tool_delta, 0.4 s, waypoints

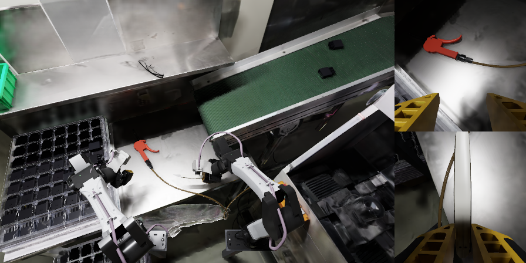R 53 875 362, -52 85 2, 0 -2 100, 16. L -284 794 358, 32 73 60, 84 7 -53, 51. Camera 983, 2 82 57, 100 -2 0

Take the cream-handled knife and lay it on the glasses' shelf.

R577537506510513471484 L529547516473521527499
